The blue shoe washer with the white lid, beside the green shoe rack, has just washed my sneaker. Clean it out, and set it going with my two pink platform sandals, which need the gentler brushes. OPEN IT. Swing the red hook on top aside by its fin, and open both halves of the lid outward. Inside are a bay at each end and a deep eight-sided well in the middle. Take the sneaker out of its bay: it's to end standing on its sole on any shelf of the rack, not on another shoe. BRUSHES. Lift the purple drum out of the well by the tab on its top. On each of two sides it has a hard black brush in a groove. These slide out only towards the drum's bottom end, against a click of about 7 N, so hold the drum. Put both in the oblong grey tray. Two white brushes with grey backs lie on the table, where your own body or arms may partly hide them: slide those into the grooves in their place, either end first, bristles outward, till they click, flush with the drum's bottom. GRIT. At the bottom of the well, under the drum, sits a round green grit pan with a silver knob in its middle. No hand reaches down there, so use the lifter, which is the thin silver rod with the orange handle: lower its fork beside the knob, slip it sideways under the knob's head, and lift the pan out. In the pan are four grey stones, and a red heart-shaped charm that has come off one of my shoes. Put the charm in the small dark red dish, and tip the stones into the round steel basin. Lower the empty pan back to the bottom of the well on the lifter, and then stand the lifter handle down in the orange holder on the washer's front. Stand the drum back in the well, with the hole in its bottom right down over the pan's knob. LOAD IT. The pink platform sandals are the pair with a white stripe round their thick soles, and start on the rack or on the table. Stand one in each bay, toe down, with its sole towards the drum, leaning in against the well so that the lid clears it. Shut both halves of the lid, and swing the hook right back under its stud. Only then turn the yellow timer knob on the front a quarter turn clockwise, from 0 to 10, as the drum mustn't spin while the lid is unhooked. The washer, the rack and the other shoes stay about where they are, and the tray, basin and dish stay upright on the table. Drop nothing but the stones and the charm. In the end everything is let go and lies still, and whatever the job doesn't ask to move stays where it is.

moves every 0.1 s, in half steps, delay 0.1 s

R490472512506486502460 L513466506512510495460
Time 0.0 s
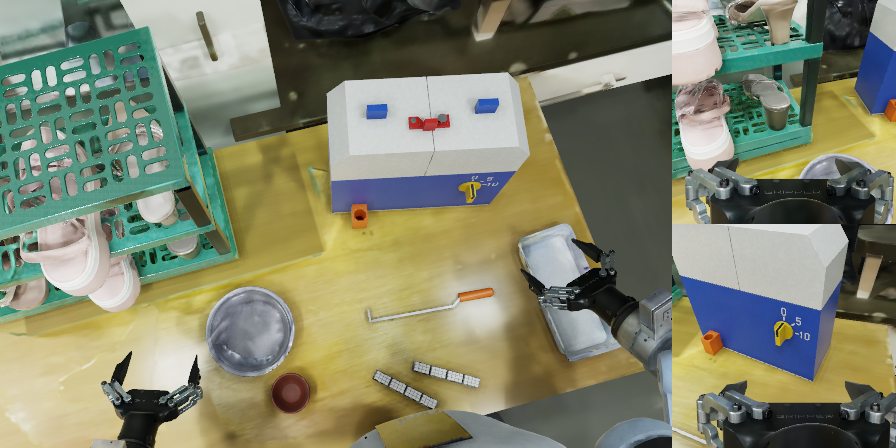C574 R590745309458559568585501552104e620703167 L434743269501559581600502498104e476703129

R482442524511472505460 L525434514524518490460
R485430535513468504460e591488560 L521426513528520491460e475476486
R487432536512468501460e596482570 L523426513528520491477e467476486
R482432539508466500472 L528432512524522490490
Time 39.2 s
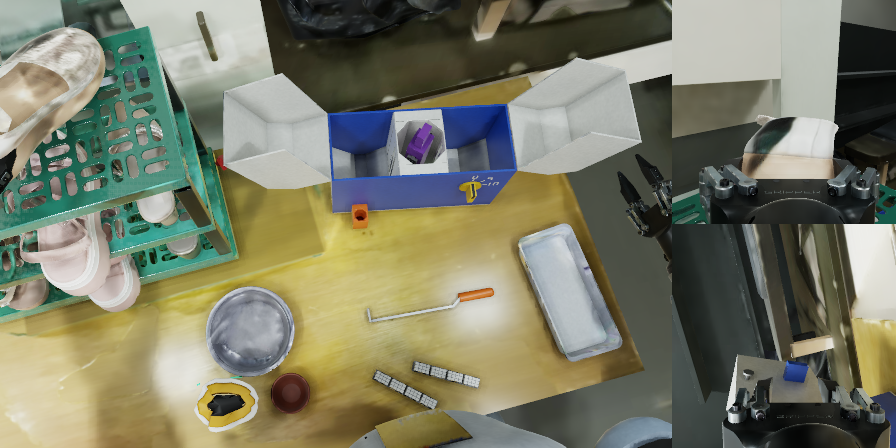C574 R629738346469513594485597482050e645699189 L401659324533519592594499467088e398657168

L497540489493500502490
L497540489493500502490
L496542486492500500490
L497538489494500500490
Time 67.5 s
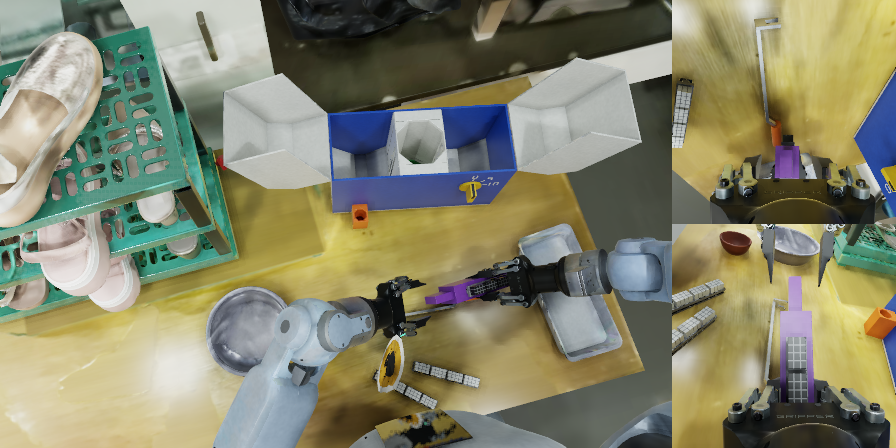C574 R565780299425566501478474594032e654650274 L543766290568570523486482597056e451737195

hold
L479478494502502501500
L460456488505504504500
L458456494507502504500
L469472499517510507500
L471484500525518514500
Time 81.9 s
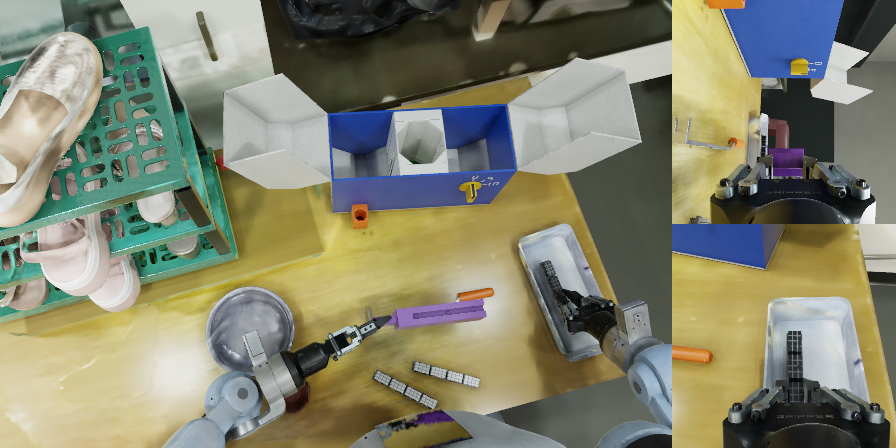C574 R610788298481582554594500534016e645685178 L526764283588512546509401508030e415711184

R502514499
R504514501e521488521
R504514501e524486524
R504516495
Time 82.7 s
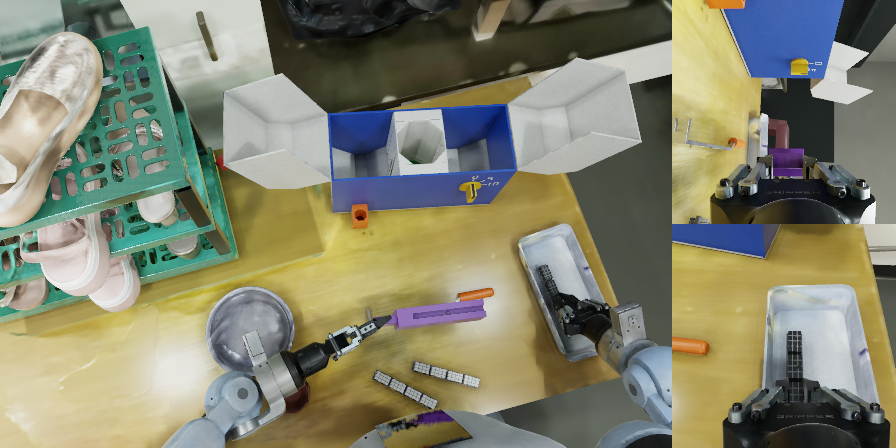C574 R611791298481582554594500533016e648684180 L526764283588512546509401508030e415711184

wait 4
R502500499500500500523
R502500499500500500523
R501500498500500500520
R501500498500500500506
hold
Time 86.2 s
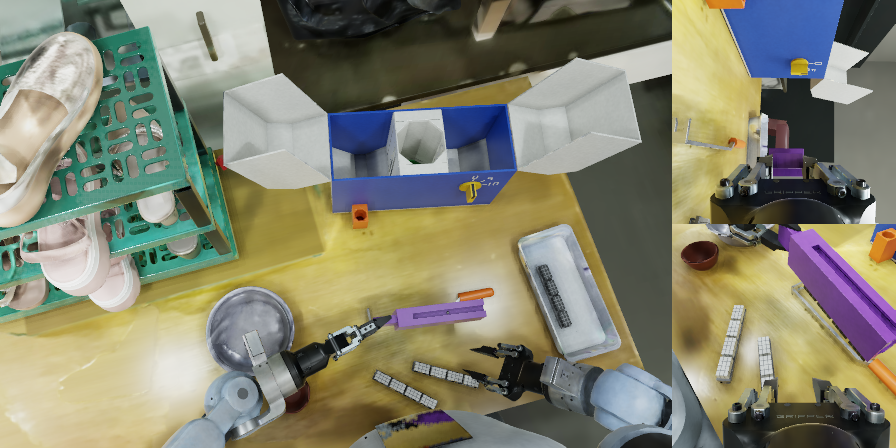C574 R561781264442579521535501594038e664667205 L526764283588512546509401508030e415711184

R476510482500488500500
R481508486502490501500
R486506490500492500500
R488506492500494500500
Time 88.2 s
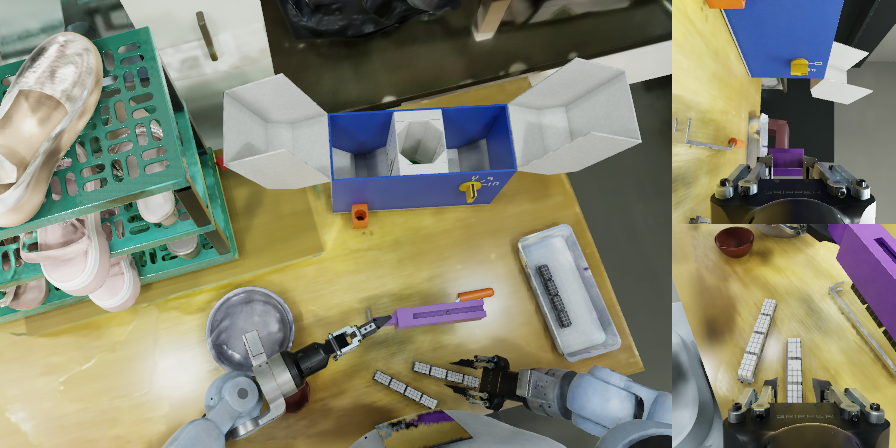C574 R554789259441579514522499597038e663676210 L526764283588512546509401508030e415711184

R498514499
R498512501
R498510499499502502500
R500512500
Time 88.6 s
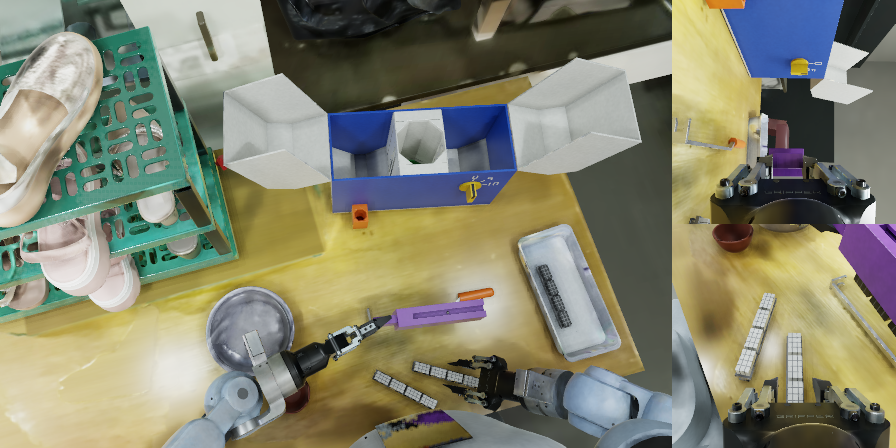C574 R554791259440579514523500597038e662679209 L526764283588512546509401508030e415711184

R500512500
R500506500
hold
hold
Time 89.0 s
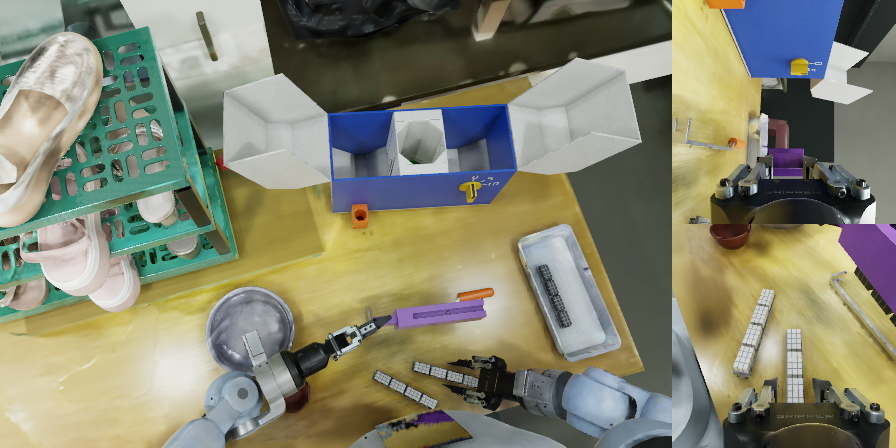C574 R554793259440579514523500597038e662680208 L526764283588512546509401508030e415711184

hold
R498500499500500500463
R498500499500500500463
R500500500500500500475
R500498500500500500482
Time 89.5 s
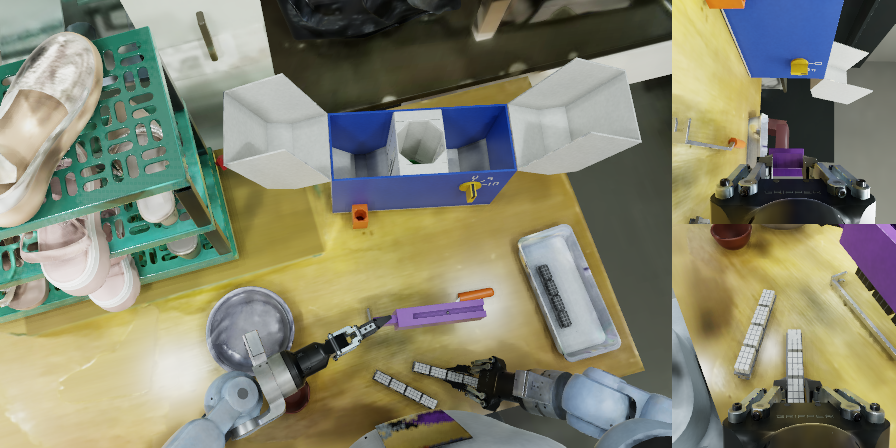C574 R554793259440579514523500597020e663678209 L526764283588512546509401508030e415711184

R500498500500500500482
R500500500500500500482
R509456505498498501490
R521414508496494501490
R535424515492486506490
R548454514485480508490
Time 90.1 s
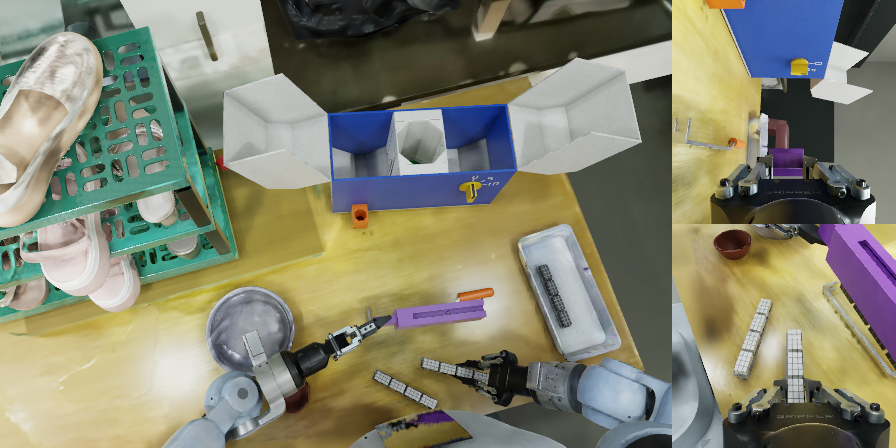C574 R557781260437577508518505598020e666668214 L526764283588512546509401508030e415711184

R570478525486480504490
R569482533493484504490e502478507
R571486536495486503490
R566486536495486503490
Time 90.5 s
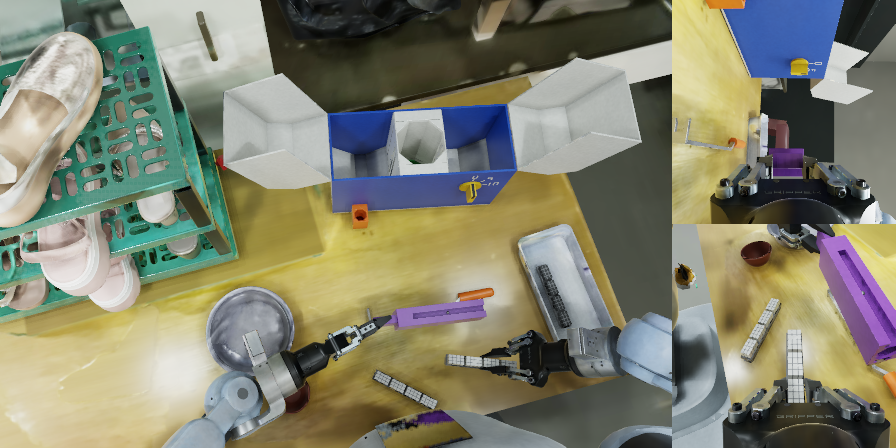C574 R570776265434575493504513599020e667660219 L526764283588512546509401508030e415711184

R548492529498492501490
R547490533502492501490
R552484534501490502490
R561486547503490503490
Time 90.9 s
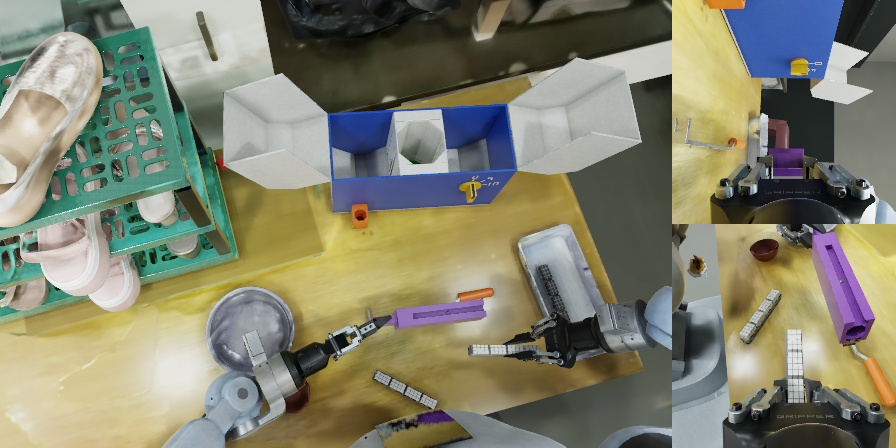C574 R581773271434574487495513599020e668659221 L526764283588512546509401508030e415711184

R542492533502492501490
R536488542504494499490
R533478549508492502490
R537478559510492503490
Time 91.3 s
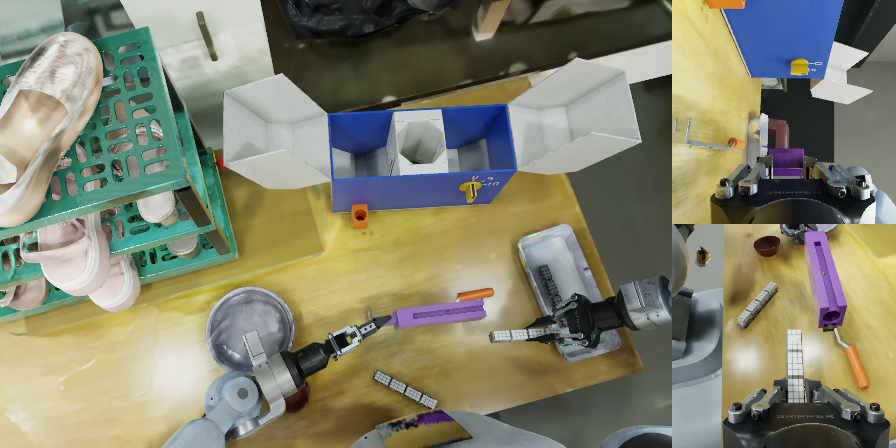C574 R589771278434573485489510599020e668659223 L526764283588512546509401508030e415711184

R531482545506494502490
R505484533504498501490
R482484526504498501490
R475484522
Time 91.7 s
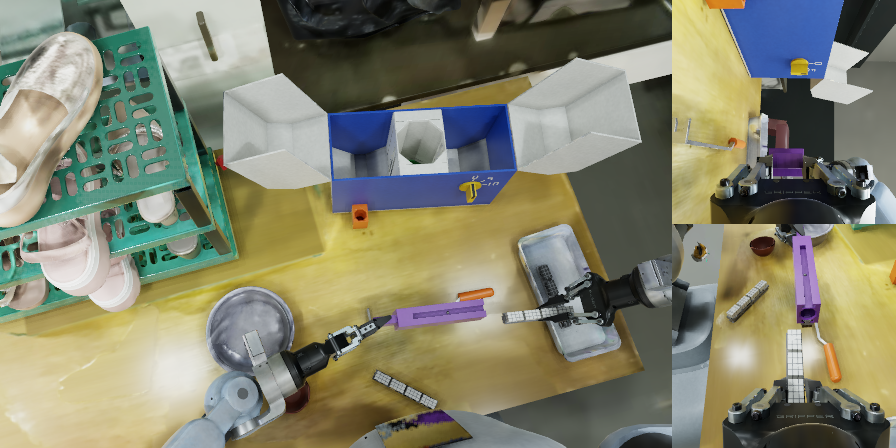C574 R592768285434573485486507599020e668659227 L526764283588512546509401508030e415711184

R478486517503498503490
R481488513e499506504
R485490510
R485490508
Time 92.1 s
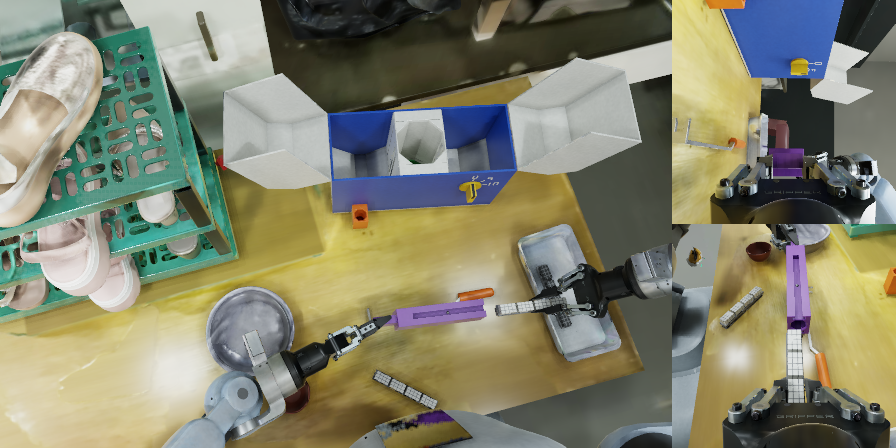C574 R589766288433573486485505599020e668660229 L526764283588512546509401508030e415711184

R488492507
R486492506501498502490
R488492507
R488492505
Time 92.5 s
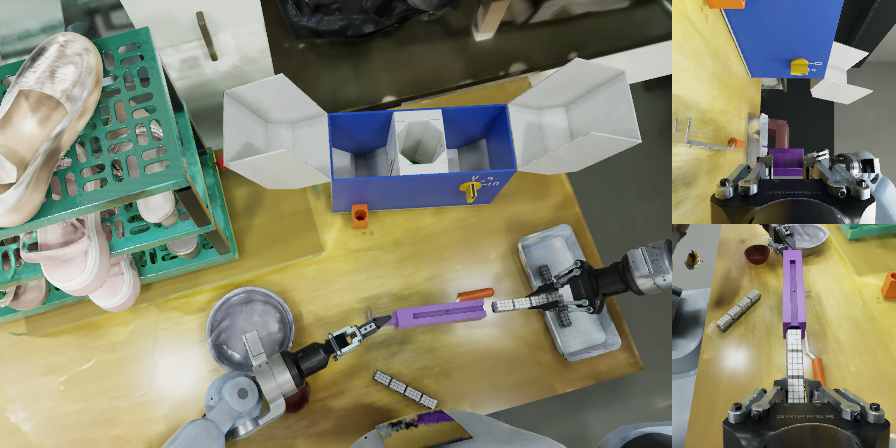C574 R587765289433573486484505599020e668660230 L526764283588512546509401508030e415711184

R493494504
R495496503
R495498503
R495498503
R496496501
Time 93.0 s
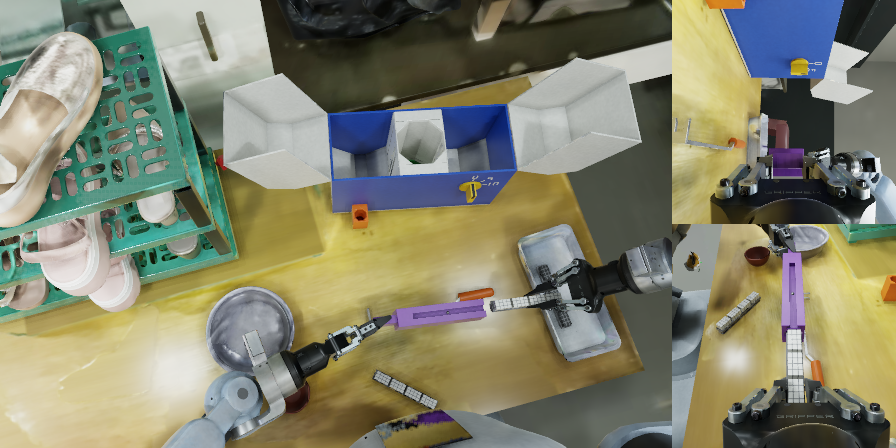C574 R587765289433573485484505599020e668660230 L526764283588512546509401508030e415711184

R496496501
R498496501
R498496501
R498498501
R498498501
R496498501
R496498501
R498498501
R491492502502502501490
R487486500
R480486498
R474492496
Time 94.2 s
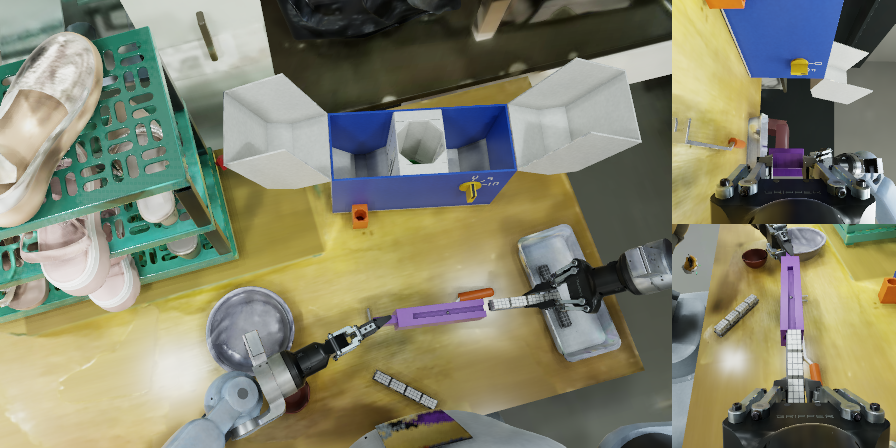C574 R585763289433573487485504599020e668660229 L526764283588512546509401508030e415711184

R472496496
R472496496
R452492494
R431490492
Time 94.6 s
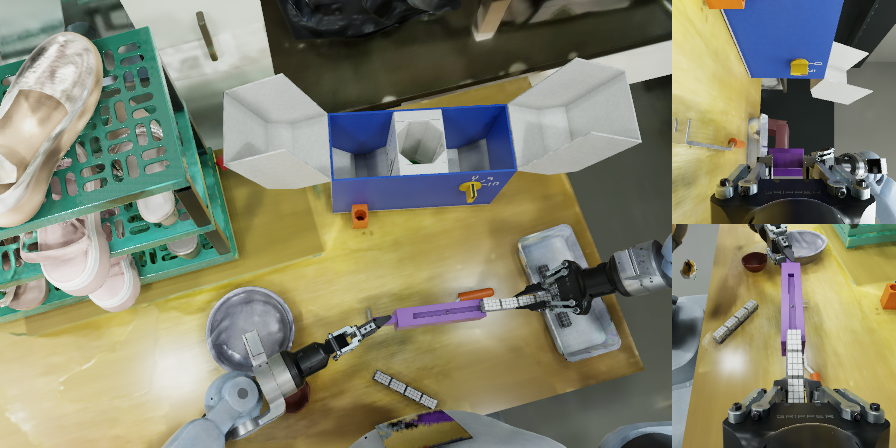C574 R579763288433573487485504599020e668659231 L526765283588512546509401508030e415711184

R450490492
R450490492
R436492491
R450490492
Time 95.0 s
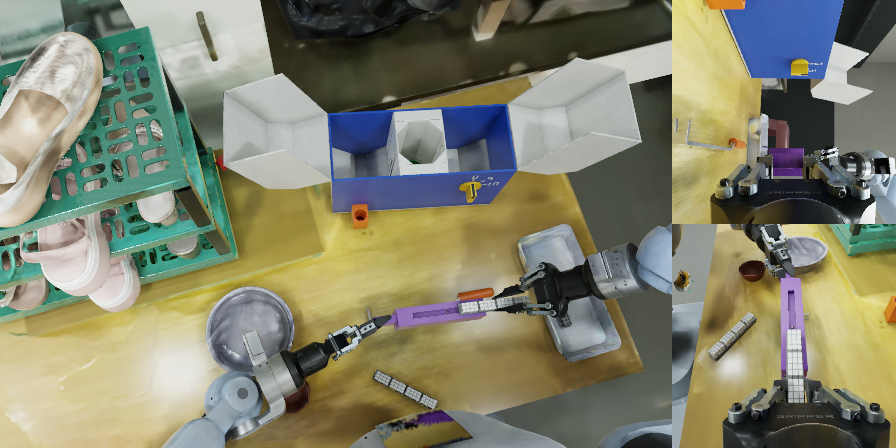C574 R567762287433573487485504599020e667658237 L526765283588512546509401508030e415711184

R457492491
R450492492
R448492491
R469494493
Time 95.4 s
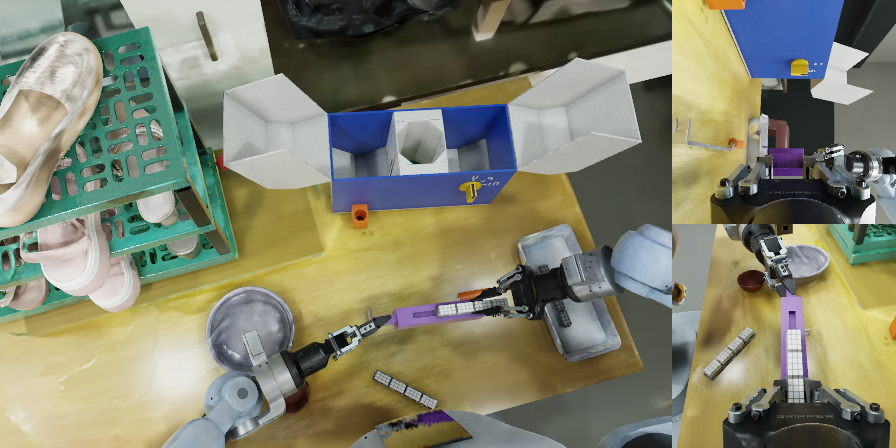C574 R559761286433573487485504599020e666655244 L526764283588512546509401508030e415711184

R477494493
R475494495
R473494494
R476496495
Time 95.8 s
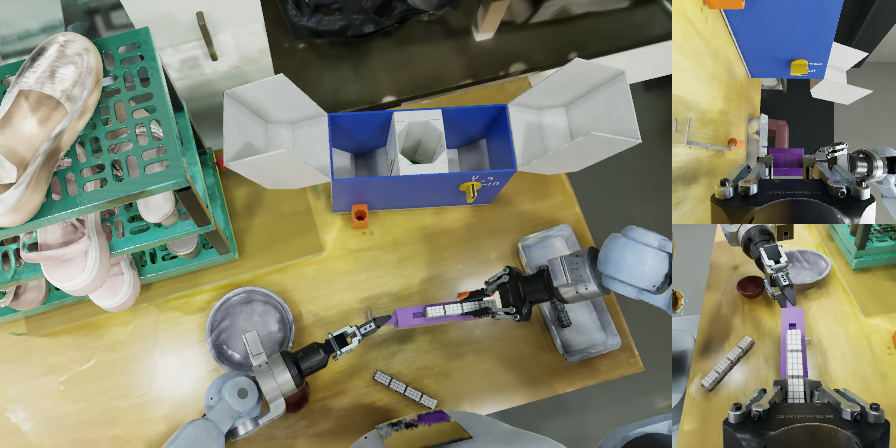C574 R555760286433573487485504599020e665654249 L526764283588511546509401508030e415711184

R481496494
R483496495
R483496495
R485496495
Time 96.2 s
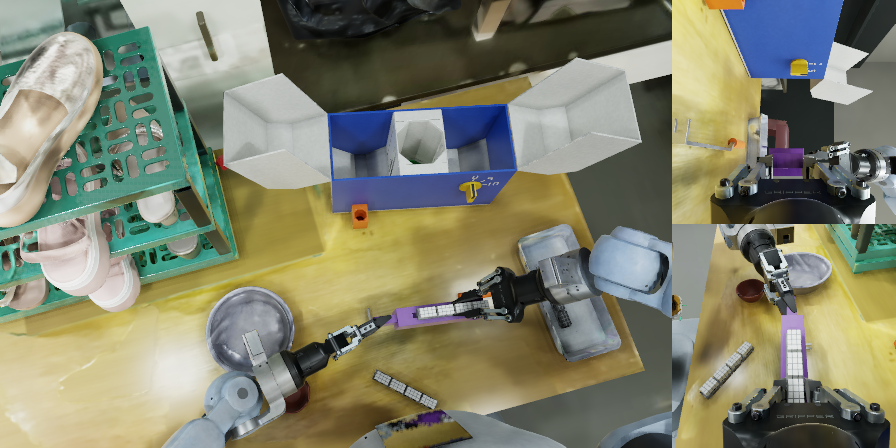C574 R552760285433573487485504599020e664653252 L526764283588512546509401508030e415711184

R485496495
R488496497
R493496496
R493496496
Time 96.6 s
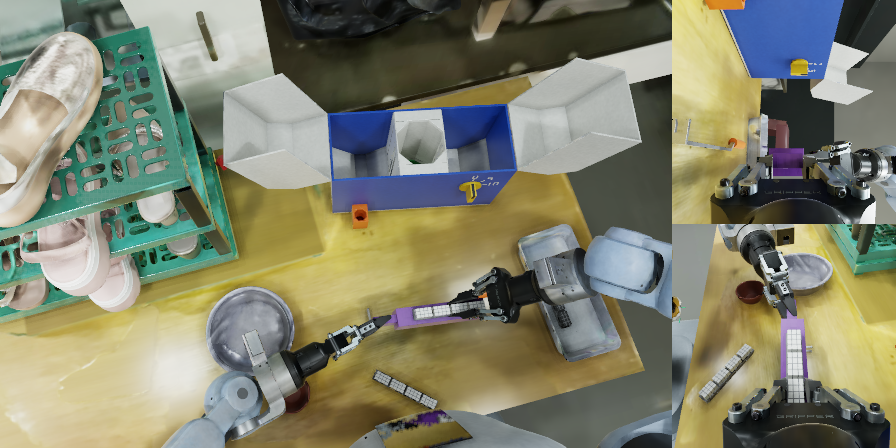C574 R551760285433573487485504599020e664652254 L526764283588512546509401508030e415711184

R493496496
R493496496
R493496496
R493496496
R495494496
R495494496
R495496496
R495496496
R495494496
R495494496
R495496496
R495496496500500500528
R495494496500500500528
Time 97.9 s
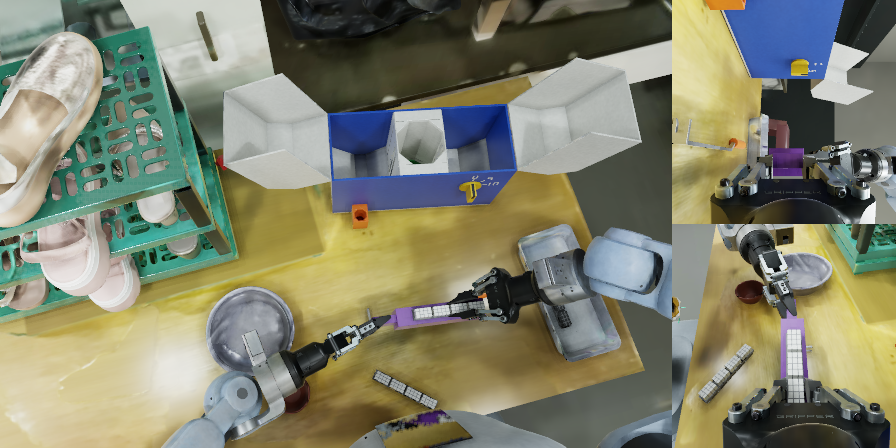C574 R550760285433573487485504599023e664652254 L526765283588512546509401508030e415711184

R496496499500498500523
R501500504500500500507 L495500503
R503500503 L495500503
R505502504 L497500503
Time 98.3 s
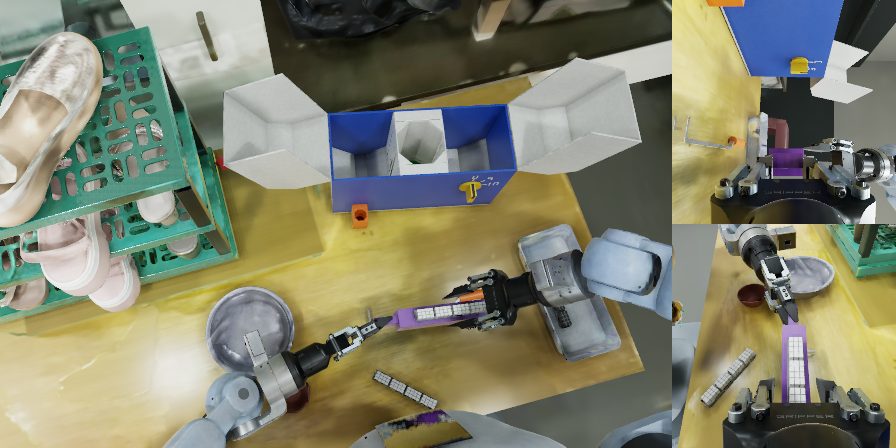C574 R549759284433573486485504599046e664652254 L527764283588511545509401508030e415711184

R505502504 L497500503
R519476508 L492494500512500510490
R535452510 L487488496522502517490
R526454516 L487486496519502514490
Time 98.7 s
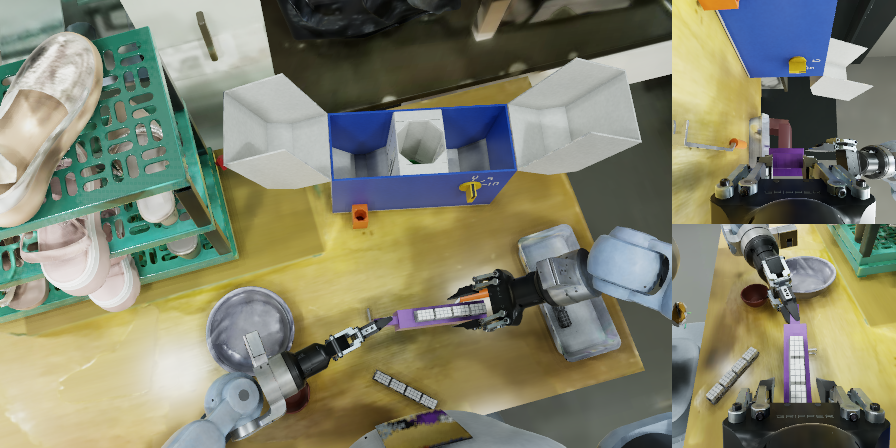C574 R553755284433573485484505599046e666655246 L526764282588514545515401500030e414710184

R529454515 L488484497519500514490
R540448512 L488484497523502519490
R531458515 L488488497518502516490
R533458516 L488486499518502516490
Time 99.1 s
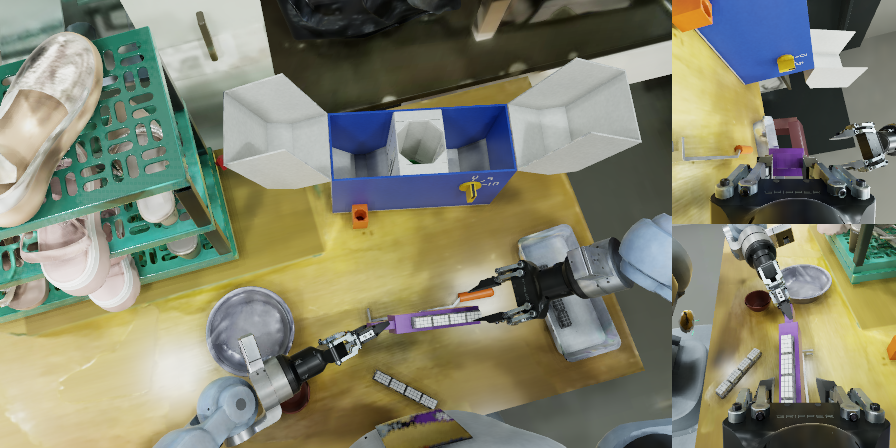C574 R559746286432572486485504599046e668661231 L524761281587517546526404487030e411705182

R545450511 L487484496523502521490
R537460515 L488486497518500516490
R519484512 L490484497520502518490
R508498507 L487486494524504526490
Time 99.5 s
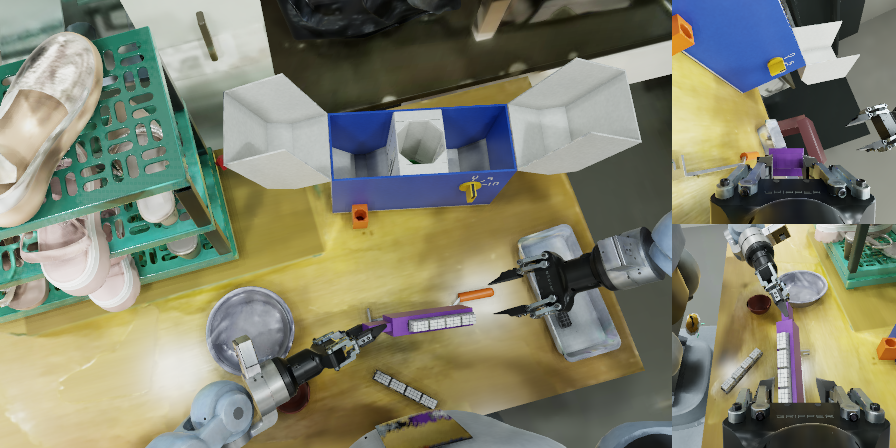C574 R565738287432572486484504599046e667665224 L522759279585523547539412472030e408700181

R505502506 L485480495527504527490
R505502504 L487478496528506525490e487472486
R505502504 L487480496527506527490e489472486
R505502504 L484482499527504527490
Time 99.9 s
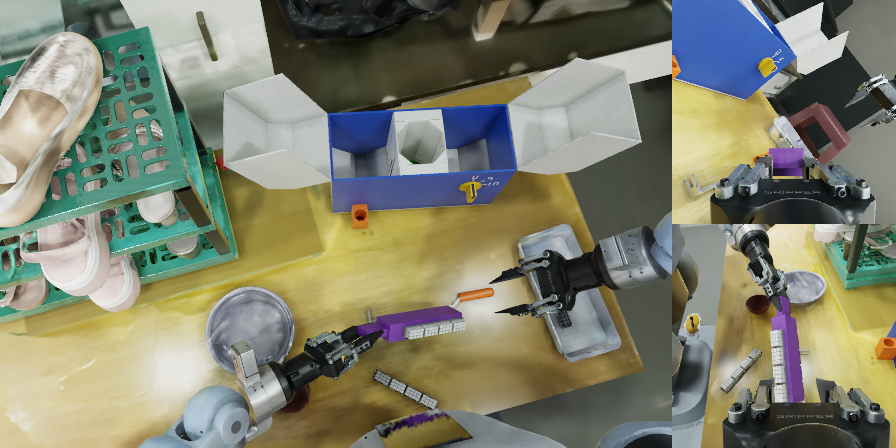C574 R565738287432572486484504599046e667665224 L520756278582530549554429454030e405694180

R505502504 L487480496527506527490
R505502504 L487482496526508526490
R505502504 L486480498526508524490
R503502503 L484480499528508525490
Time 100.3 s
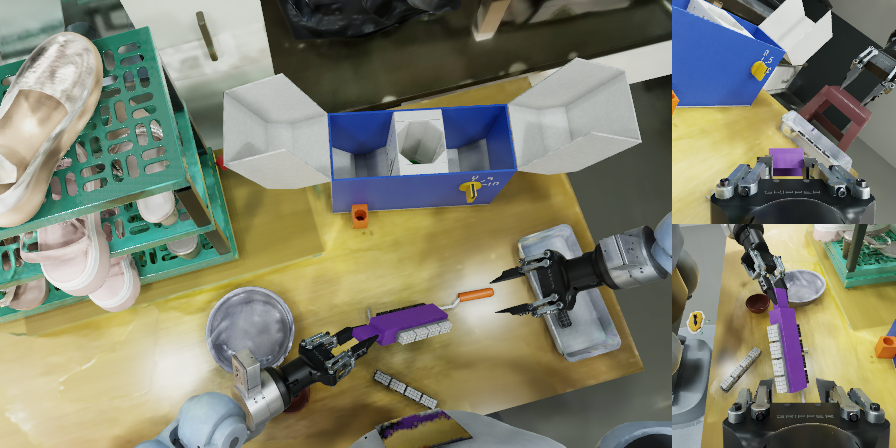C574 R565738287433573487485504599046e667665224 L518753276578537550562451439030e402688179

L484482499529508527490
L486484498527510527490
L487482496529510523490
L484484497529510523490
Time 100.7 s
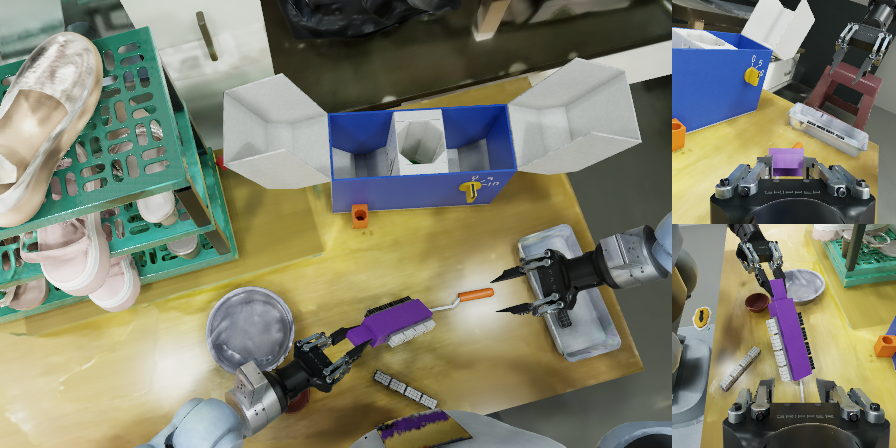C574 R565738287433573487485504599046e667665224 L515750275575541553564478426030e399682179

L485488495529512523490
L485488495529512521490
L485488495530512519490
L483490493532512518490
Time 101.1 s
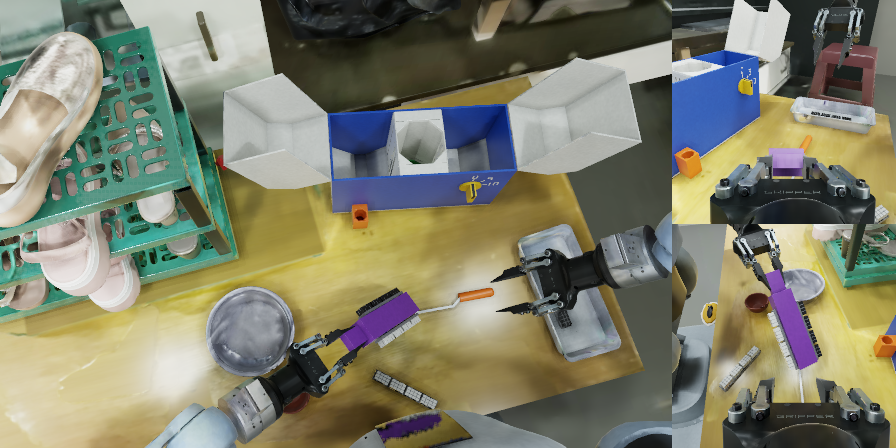C574 R565738288433573487485504599046e667665224 L512748273573542554558505418030e398676178

L483490493533512516490
L481494492531512515490
R487482500502488499500 L479498494533510516490
R474464503504478499500 L479500494533508516490
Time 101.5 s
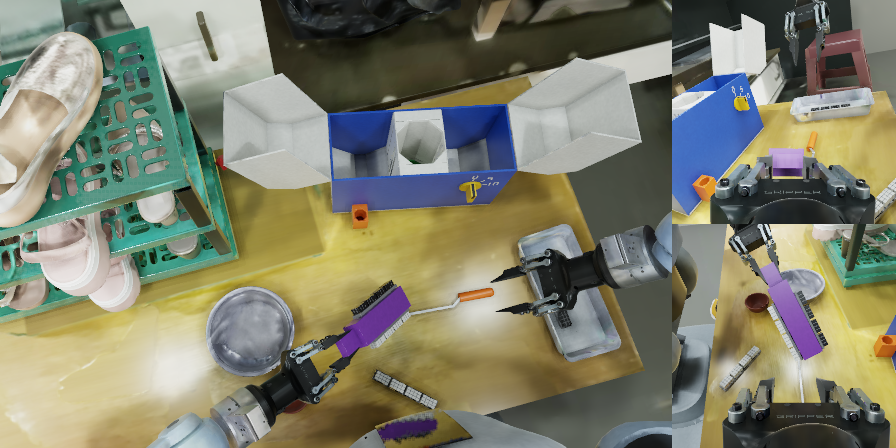C574 R565738287434573485482504598046e667664227 L510746271574536557547532418030e397671178

R457456504506474500500 L479500492533508514490
R449460502506474500500 L479498492533510514490
R438466496509474498500 L479502492533508514490
R434470491511474499500 L479500492534508512490e503498488
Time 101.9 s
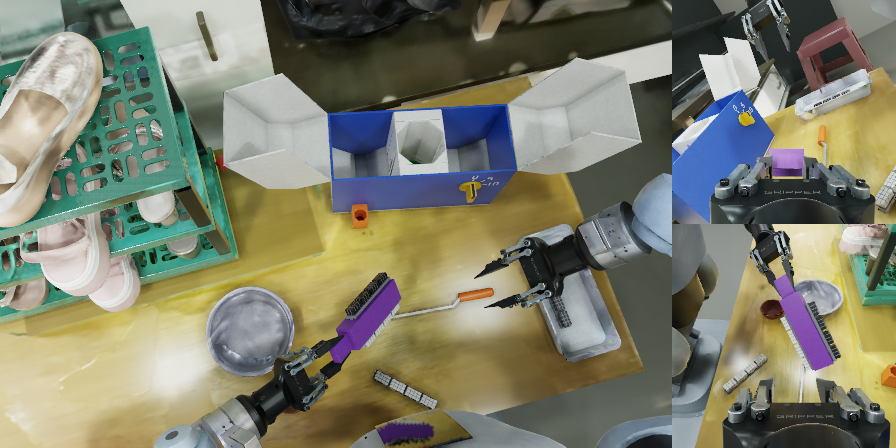C574 R555730288438575477464499593046e666658242 L507746269575530560537557426030e396668177

R459482490504484499500 L485502495519504506490e503500488
R459484490504486499500 L482500499521502506490
R442478491506480500500 L483496495533506510490
R459482492504484499500 L485500495519504506490
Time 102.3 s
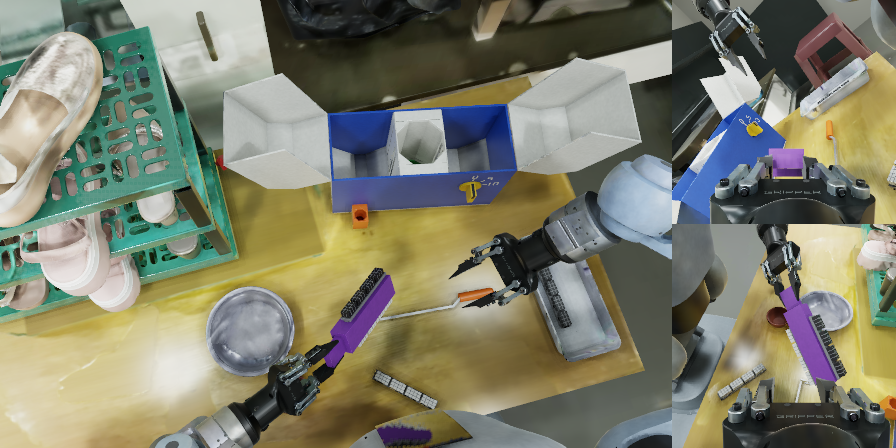C574 R544726286442577472452495588046e663650256 L505745267576523561529573438030e397668176

R459486492507484498500 L485502494519502508490
R441484489509480498500 L484496491532506512490
R457486489504484499500 L485502494519504506490
R458490488504484499500 L481504492519502506490
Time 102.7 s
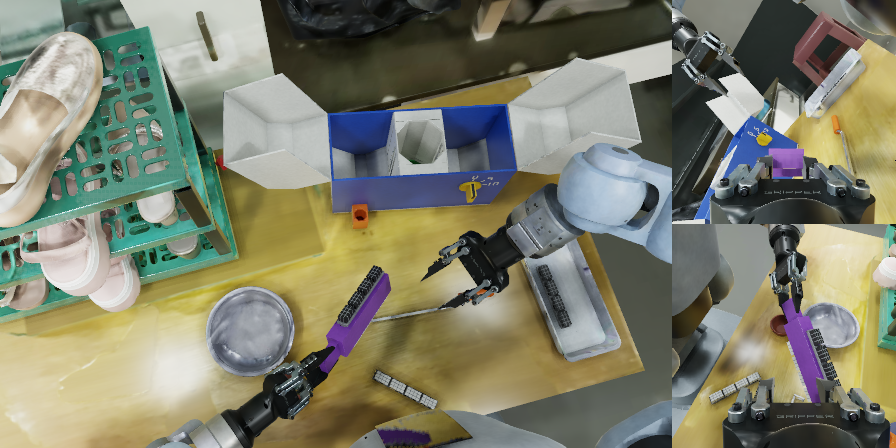C574 R536723285446579470442492581046e656641270 L502746265577518561522582448030e397668175

R441490489507480498500 L483498489533504510490
R457490491504484499500 L485502494519502506490
R459494490503484497500 L482502490519502506490
R443496487506480495500 L477496485533506510490
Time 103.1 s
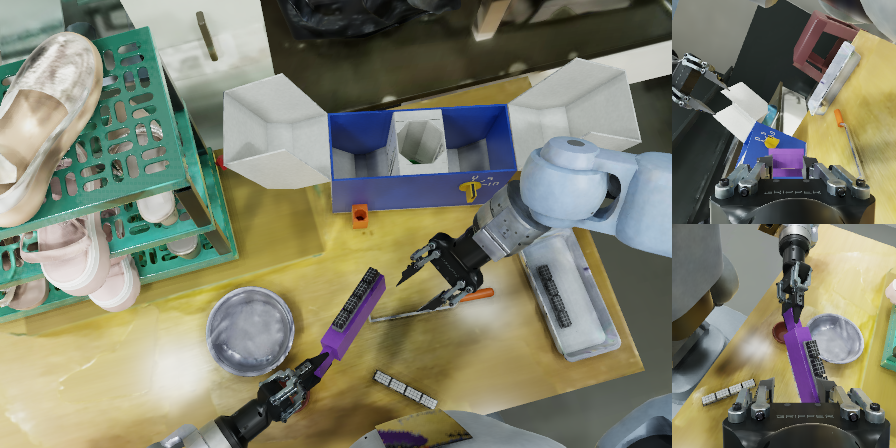C574 R526721283452581467433490573046e645634282 L500746262578511561516592464030e397669175

R434500485507476496500 L473500479536506513490
R438508484507476496500 L473502479536504513490
R444516484505478497500 L475500480534504512490
R455520484503482497500 L476502482528504510490
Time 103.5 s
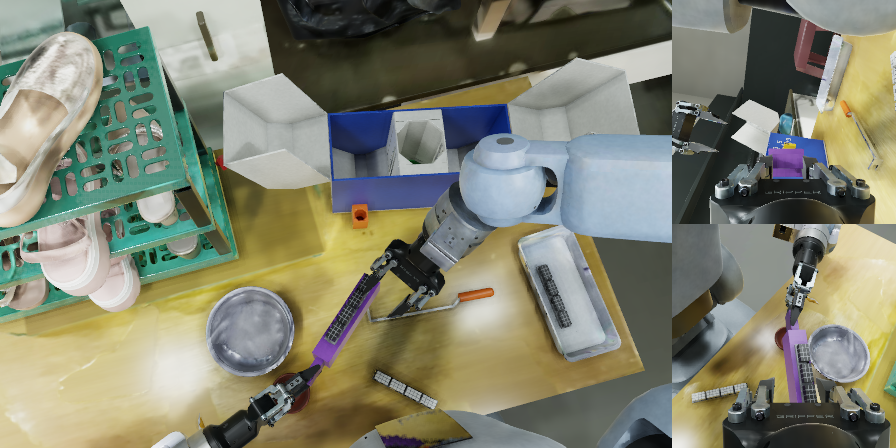C574 R514723280460584464421488560046e631629294 L496746258580503560505599489030e398670174

R470518489502488499500 L481500488521502506490
R480518490 L486500492515502505490
R487522488 L490498493513502504490
R489520486 L489498495513500504490
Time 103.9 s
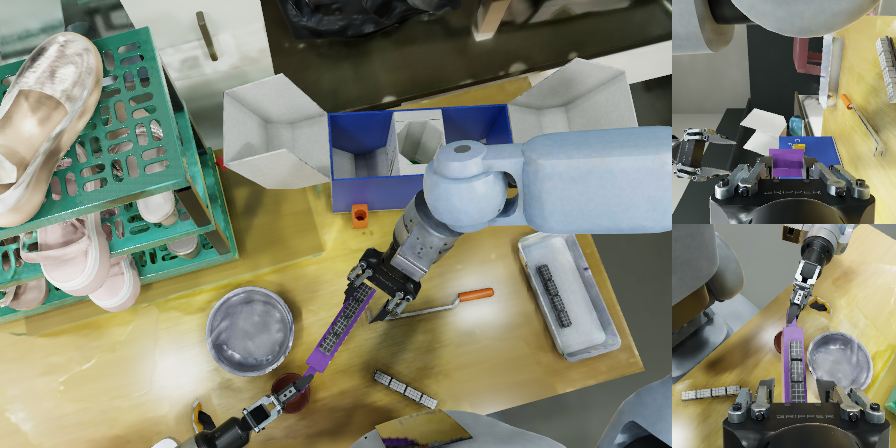C574 R509726279462585463418487555046e622629300 L493746256581499558500600501030e398670174

R493518488 L491498495510500503490
R495516490 L491498495508502502490
R497514491 L491496495508502502490
R497512491 L492496498508500502490
